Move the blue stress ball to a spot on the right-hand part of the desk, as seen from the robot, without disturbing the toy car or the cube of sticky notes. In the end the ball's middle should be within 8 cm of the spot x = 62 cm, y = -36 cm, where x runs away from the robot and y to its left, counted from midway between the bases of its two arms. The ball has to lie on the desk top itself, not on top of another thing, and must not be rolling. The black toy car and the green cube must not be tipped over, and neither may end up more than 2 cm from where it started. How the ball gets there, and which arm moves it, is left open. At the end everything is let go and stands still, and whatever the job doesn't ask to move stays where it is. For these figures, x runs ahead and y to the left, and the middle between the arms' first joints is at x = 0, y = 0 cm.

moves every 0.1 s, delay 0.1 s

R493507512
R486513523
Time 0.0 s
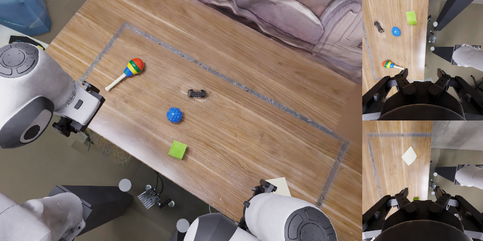C576 R546678234500600504451504413085e486596130 L436682296498600500451499413085e379596193

R484516526
R480523533
R478527536
R477529539498501502500
R476530542497502502500
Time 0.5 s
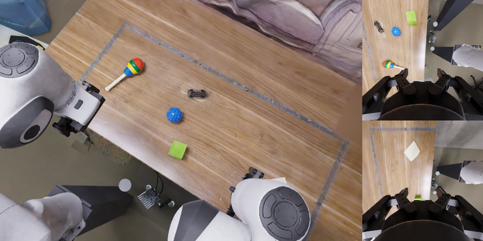C576 R540682243502600505452506413085e488593134 L436682296498600500451499413085e379596193

R476529543497502502500
R477527545498502502500
R477527545498501503500
R477527545498501503500
R477527544498502503500
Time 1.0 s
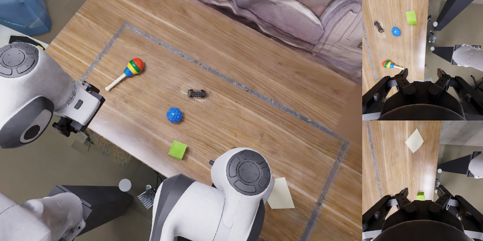C576 R531691257503600504452505412085e494589147 L436682296498600500451499413085e379596193

R476527545498502503500
R475528545498502503500
R475528545498502502500
R476528545
R476528545
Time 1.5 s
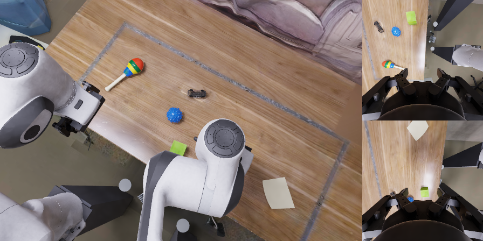C576 R523699271501600504451504413085e499587162 L436682296498600500451499413085e379596193

R478528544
R479529544
R479529545
R479529545
R479530545
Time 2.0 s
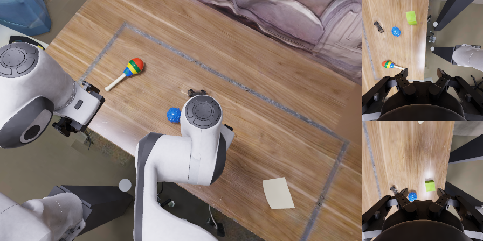C576 R514706285501600503451503413085e504589178 L436682296498600500451499413085e379596193

R478530545
R478530545498500501500
R478530545
R478531546
R479531545
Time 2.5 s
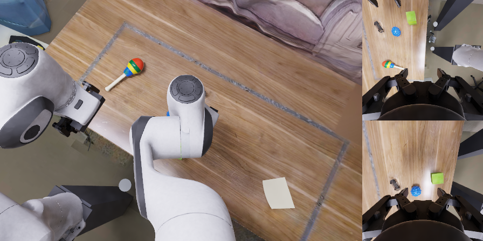C576 R506715299500600502451502413085e509594194 L436682296498600500451499413085e379596193

R480534542
R483534537
R487533531
R491530526
R495527520
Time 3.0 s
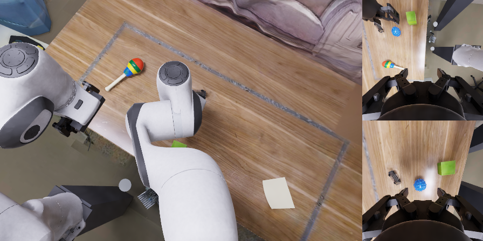C576 R499724310499600501452501413085e511602207 L436682296498600500451499413085e379596193

R497524515
R499521511
R500518509499501498500
R500517508
R500516508
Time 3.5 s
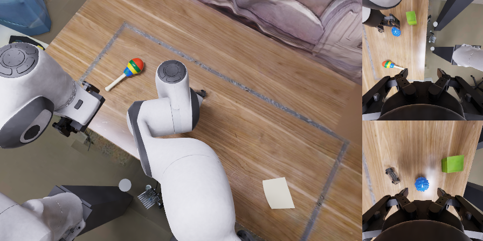C576 R497730314499600501451500413085e511606213 L436682296498600500451499413085e379596193

R500517507
R500516507
R500514506
R500511506
R501509506
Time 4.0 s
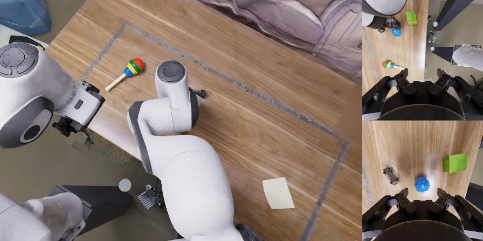C576 R497733314499600500451499413085e512608215 L436682296498600500451499413085e379596193

R501508506
R501507506
R501508505
R501508505
R501508505
R501508505
R501508505
R501508505
R500507504
R499506503
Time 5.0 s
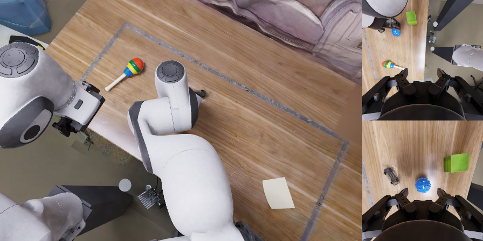C576 R497734315500600500451500413085e511609215 L436682296498600500451499413085e379596193

R500503502
hold
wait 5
R501509498
R503519496
R502529495
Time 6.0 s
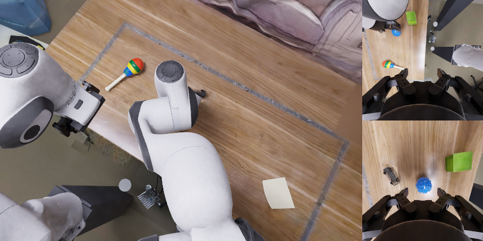C576 R497736316500600500451500413085e512610217 L436682296498600500451499413085e379596193

R501536495
R500534495
R499529495
R499519496
R500512498
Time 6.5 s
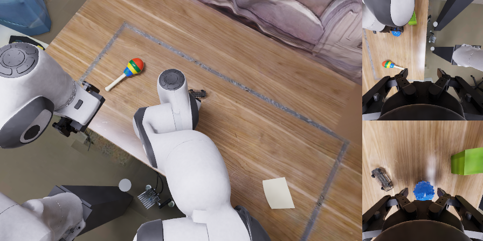C576 R498748315500600500451500413085e512615221 L436682296498600500451499413085e379596193

R500505499501500500460
R500501499501500500460
R500500499500500500460
R500500498500500500460
R500500498500500500460
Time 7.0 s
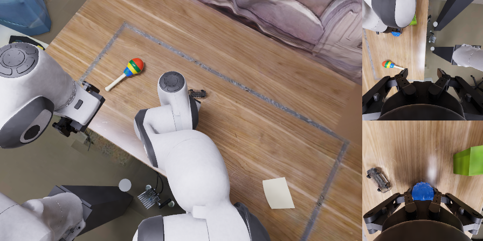C576 R498750315500600500451500413050e512616222 L436682296498600500451499413085e379596193

R500500498500500500460
R500500498500500500460
R500500498500500500460
R500500498500500500460
R500500498
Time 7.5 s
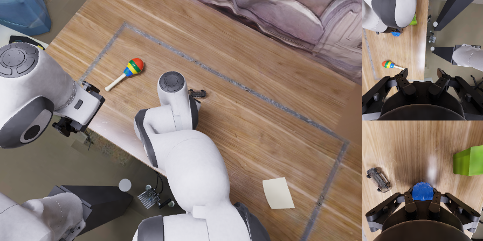C576 R498750315500600500451500413045e512615222 L436682296498600500451499413085e379596193

R500500498
R500500498
R500500498
R500486498
R500472498
R500451498
R500433497
R499426494
R498426492
R498448491
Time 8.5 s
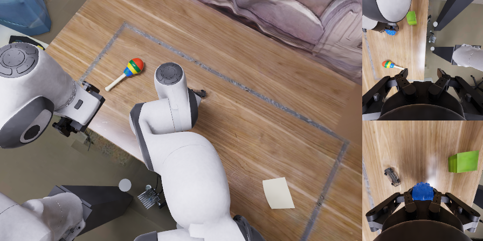C576 R498735317502600502450503413045e511610217 L436682296498600500451499413085e379596193

R499470490498499503490
R498488490497499503490
R498497490497498504490
R498498490497498504490
R497497492498498504490
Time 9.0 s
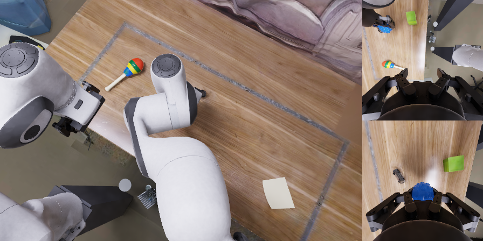C576 R499726316504600502449504414045e510605212 L436682296498600500451499413085e379596193

R497496494498498504490
R497495494498498504490
R497495495498498504490
R497495495498498504490
R496495495498498504490
R496495495498498504490
R496495495498498504490
R496495495498498504490
R496495495498498504490
R498495495498499503490
R500495496
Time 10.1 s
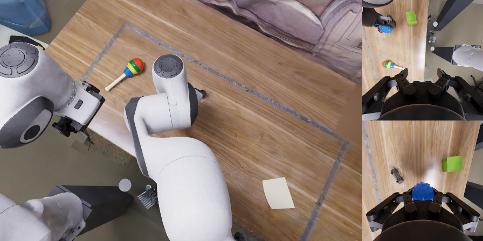C576 R498726315501600501450501413044e510605212 L436682296498600500451499413085e379596193

R500495498
R500495498
R499495498
R499495499
R500495499
R500495499
R500495499
R500495499
R500495499
R500496499
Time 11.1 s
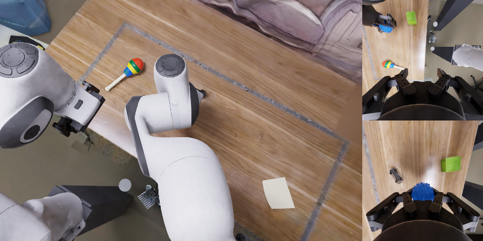C576 R498725314500600500450500413044e511605211 L436682296498600500451499413085e379596193

R500498499
hold
hold
hold
hold
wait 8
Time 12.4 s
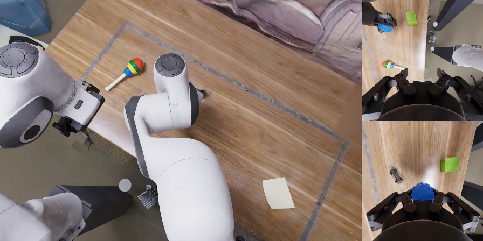C576 R498725314500600500450500413043e511605211 L436682296498600500451499413085e379596193

R515500497
R529500493
R536500491
R543499488
R544497486
R545496485
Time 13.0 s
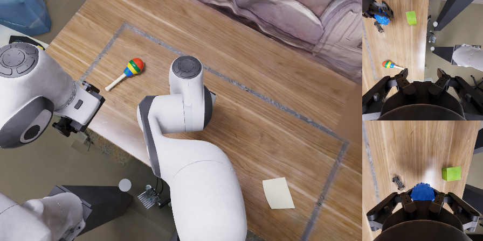C576 R509726312499600499450498413043e514604210 L436682296498600500451499413085e379596193

R534496488
R534496488
R535497488
R540497487
R533497489
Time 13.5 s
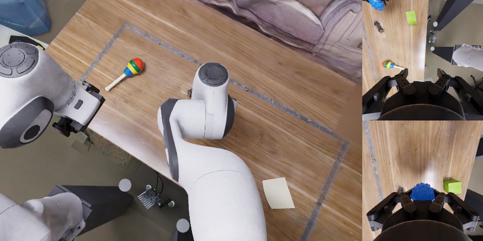C576 R523725307499600499450498413043e517602206 L436682296498600500451499413085e379596193

R535497489
R536497489
R541497488
R533497490
R535497489
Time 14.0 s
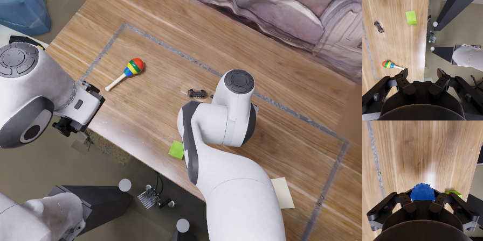C576 R538725303499600499450498413042e521601204 L436682296498600500451499413085e379596193

R536497489
R541496488
R533496490
R535496490
R536497490
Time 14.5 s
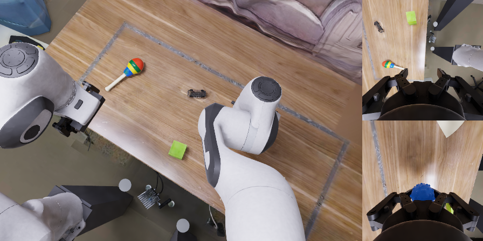C576 R553725298499600499450498413042e524601202 L436682296498600500451499413085e379596193

R541497489
R534497492
R536497492
R538496494
R542496494
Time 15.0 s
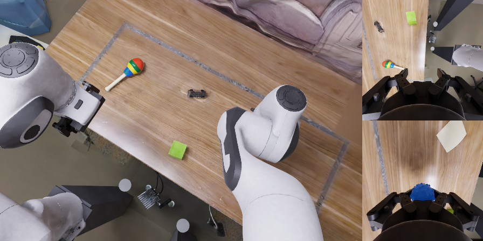C576 R566726293499600499450499413042e527601200 L436682296498600500451499413085e379596193

R535496497
R538497497
R540499497
R545500496
R537501499
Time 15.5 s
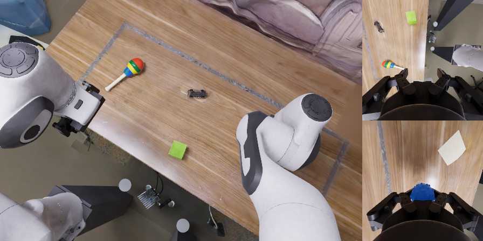C576 R580724288500600500450500413042e531601198 L436682296498600500451499413085e379596193

R540504499
R541506499
R546507498
R539507500
R538515500
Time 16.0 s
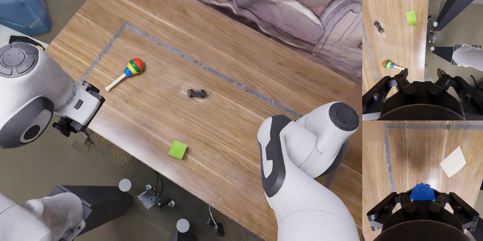C576 R594724283501600501450501413042e535603198 L436682296498600500451499413085e379596193

R538522501
R537527501
R533537503
R528544505
R520539509
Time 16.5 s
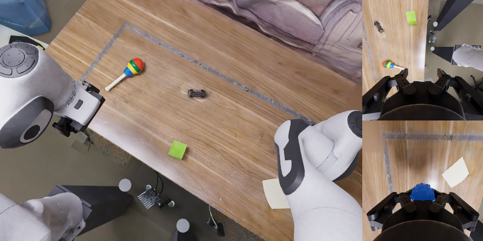C576 R605730279499600500450499413042e541607200 L436682296498600500451499413085e379596193

R514540511
R511540512
R510537511
R510535510
R510529510
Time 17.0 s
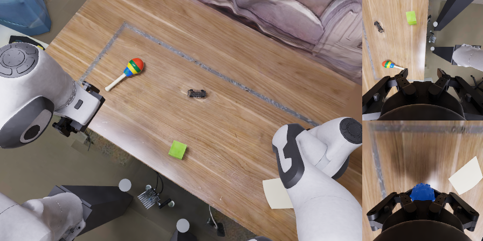C576 R607744279498600500450499413042e546614204 L436682296498600500451499413085e379596193

R510523510
R510515510
R510509509
R509505508500499498540
R507503506500499498540
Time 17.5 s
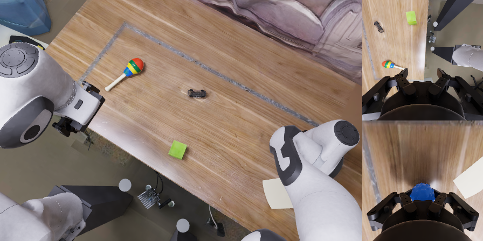C576 R607750279498600500450499414042e548617206 L436682296498600500451499413085e379596193

R506502505500499498540
R505501503500499498533
R504500502500499498522
R503499501500499498509
R502487500
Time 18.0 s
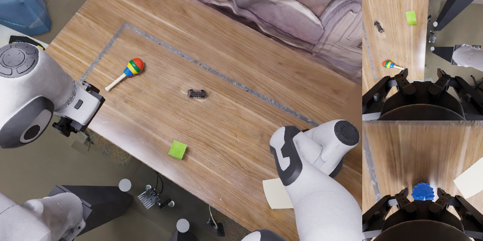C576 R607750279498600500450499413085e548617206 L436682296498600500451499413085e379596193

R501474499
R499456496
R495442493
R492437490
R490438489
